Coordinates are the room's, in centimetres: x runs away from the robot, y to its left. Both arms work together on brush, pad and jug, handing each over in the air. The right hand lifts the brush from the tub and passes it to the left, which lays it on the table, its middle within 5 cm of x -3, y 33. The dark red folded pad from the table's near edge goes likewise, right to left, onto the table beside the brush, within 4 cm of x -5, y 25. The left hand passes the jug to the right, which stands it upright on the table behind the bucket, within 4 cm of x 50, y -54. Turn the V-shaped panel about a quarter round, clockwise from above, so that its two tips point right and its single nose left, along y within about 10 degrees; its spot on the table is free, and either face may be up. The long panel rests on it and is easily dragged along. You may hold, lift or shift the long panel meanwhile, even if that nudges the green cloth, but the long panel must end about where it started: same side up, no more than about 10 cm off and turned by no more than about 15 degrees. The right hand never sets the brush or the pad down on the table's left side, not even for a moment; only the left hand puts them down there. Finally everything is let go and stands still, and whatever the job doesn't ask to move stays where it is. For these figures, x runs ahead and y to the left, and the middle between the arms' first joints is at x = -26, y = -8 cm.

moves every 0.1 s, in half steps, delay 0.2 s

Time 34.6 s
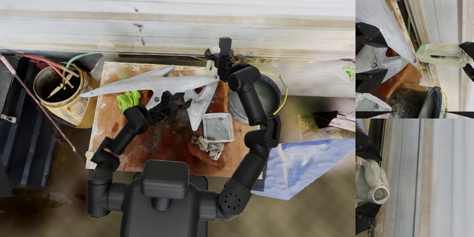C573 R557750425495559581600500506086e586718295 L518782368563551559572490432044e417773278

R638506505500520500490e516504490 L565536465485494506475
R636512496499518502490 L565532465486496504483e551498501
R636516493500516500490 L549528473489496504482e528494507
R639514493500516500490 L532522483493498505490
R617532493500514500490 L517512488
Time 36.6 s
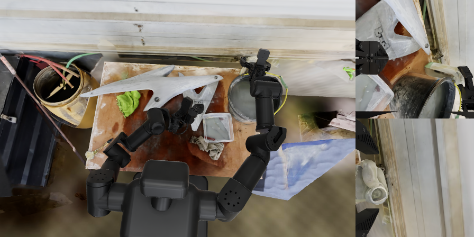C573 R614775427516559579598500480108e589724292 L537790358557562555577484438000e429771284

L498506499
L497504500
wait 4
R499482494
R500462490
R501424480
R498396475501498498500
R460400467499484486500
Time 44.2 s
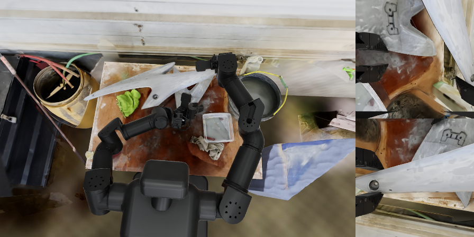C573 R560778405513596524492477597046e571704303 L533804363544575550588475461032e423756299

L444494477480486533540
L455496479484488528537
L466498488489492519531
L479498491493496512519e500470518
L487500497495498506510e494474516
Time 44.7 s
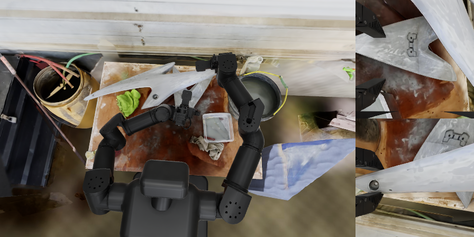C573 R560778405513596524492477597046e571704304 L518802357513591539597497475093e427751303

L491498505
L494504501
L497502500
L497502500
hold
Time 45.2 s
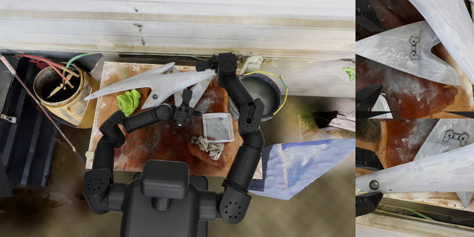C573 R560778405513596524492477597046e571704304 L517802356509593536597500477108e427748305

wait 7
L487510500
L474520500
L467542499
L470556496e467500496
L481560495e478498498
L493552499
L501540498
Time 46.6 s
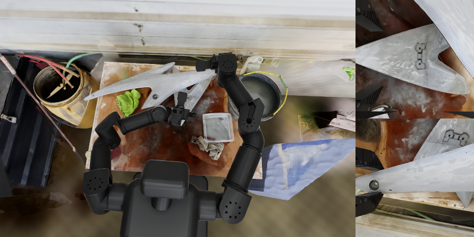C573 R560778405513596524492477597046e571704304 L510811356509593536597500477108e422749304

L503530497
L504514498500500500460
L504504498500500500460
L504500498501500498460
L504500498501498498471
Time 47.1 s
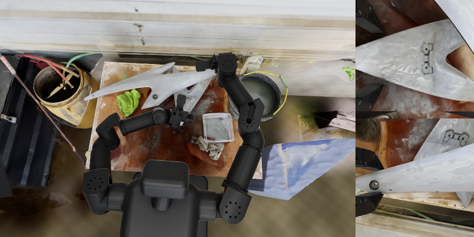C573 R560778405513596524492477597046e571704304 L509818356508593536597500476097e421750303

L504500498500500500475
L503500500500500500475e501492506
L503500500500500500475
hold
hold
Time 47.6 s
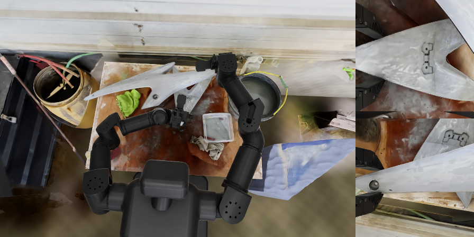C573 R560778405513596524492477597046e571704304 L510818356508593536597500477086e421750303

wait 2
L486498486500504500490
L468496473500508500490
L443494456500514500490
L429490441500520500490
L420490439501522498490
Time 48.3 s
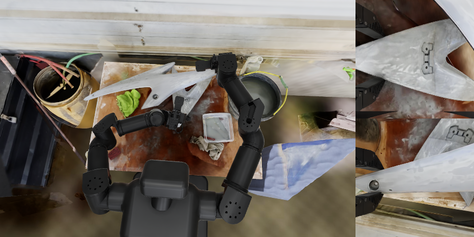C573 R560778405513596524492477597046e571704304 L507818354509593536597500475086e417749303

L419488441501522498490
L414490444500524500490
L414488447501526498490
L409490453501526498490
L408490458502526501490
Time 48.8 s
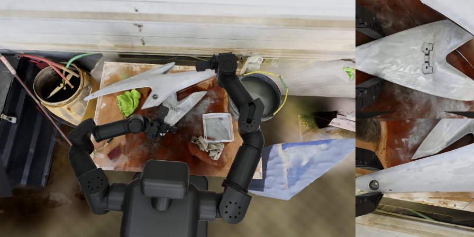C573 R560778405513596524492477597046e571704304 L484817338517593533589500455086e390744293

L407492462502528501490
L407492465501528498490
L402492468502530501490
L402492468502534501490
L408492476502538501490
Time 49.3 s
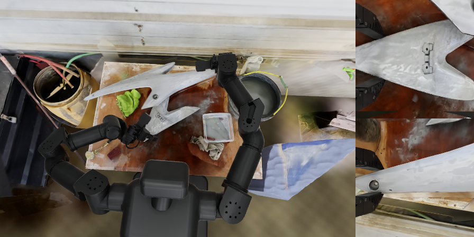C573 R560778405513596524492477597046e571704304 L460817327525593527575500434086e370732279

L410492483502540501490
L430492491500542500490
L443492497500542500490
R500518497500500503490 L466496506501542498490
R497534495499500504490 L473500514501542498490
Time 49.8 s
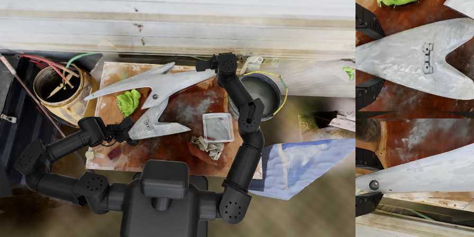C573 R560778405513596524492477597046e571704303 L438815322533593517545500411085e359721264

R496560489498500509490 L495504522500542500490
R493572489498500512490 L510510529500540500490
R494580485497502513490 L528510529500538497490
R493580486497502513490 L528512529500532500490e523540538
R493580486497502513490 L524508525500522500490e521534528
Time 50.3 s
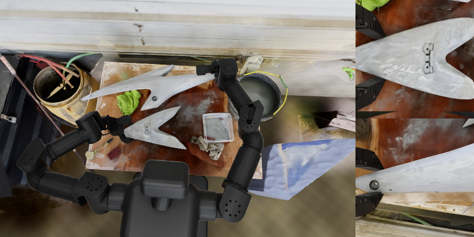C573 R559790404507597524493476597046e572709303 L435816325537593503509500400085e360723266

R495580488498502512490 L521506515500514497490
R492574488498502512490 L508502512501508498524
R492568488497502510490 L506498505501502498524
R492550491498500509490 L503496503502500501521
R492536494 L502498501502500501511
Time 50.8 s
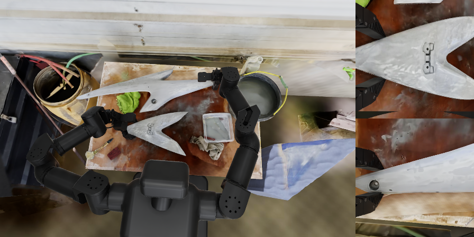C573 R558808402498597523497477597046e571719302 L439818329537593497493500400091e364728272

R494518498500500503530 L500478503
R494506498500500503530 L500458503
R494500501500500503527 L501426506
R500500500500500500512 L503408505
R495482496 L504410508
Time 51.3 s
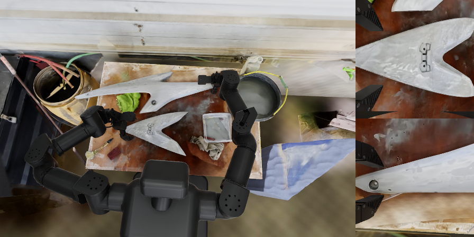C573 R557814401495597522498477597067e570722302 L439813329537593497493499400108e363726271

R487466494 L502420507
R482436493 L501442506
R479420491 L501458506
R478418492e533468491 L500480503
R479428493e525476492 L500490503
